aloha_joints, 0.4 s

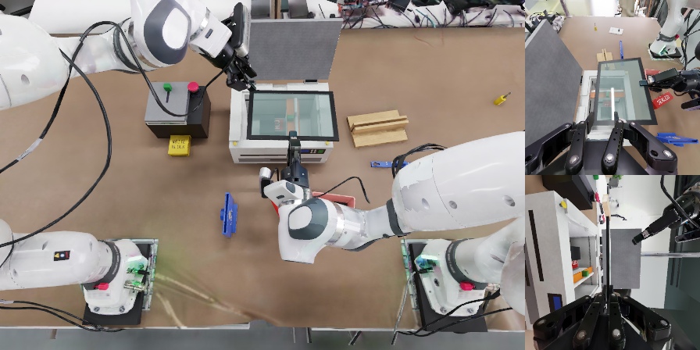R joints 56 19 26 -129 -98 93 57, 338 -39 247, 99 -3 -14, 14 -2 99, 6. L joints 5 7 -42 -115 -31 136 74, 472 79 319, -2 -53 -85, -100 2 0, 41. Camera -14 35 938, 32 2 -95, 0 -100 -2
[0.096, 0.119, -0.741, -2.007, -0.541, 2.366, 1.291, 0.48, 0.982, 0.334, 0.447, -2.258, -1.709, 1.626, 1.000, 0.07]

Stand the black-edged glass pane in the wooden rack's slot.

[0.096, 0.119, -0.741, -2.007, -0.541, 2.366, 1.291, 0.47, 0.847, -0.041, 0.431, -2.460, -1.555, 1.984, 0.820, 0.00]
